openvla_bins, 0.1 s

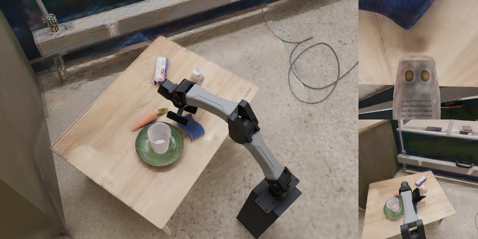R 74 -135 1444, 30 -13 94, -88 -41 22, 50. Camera 1311, 0 -50 -87

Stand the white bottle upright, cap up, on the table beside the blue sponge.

128 128 128 128 128 128 104
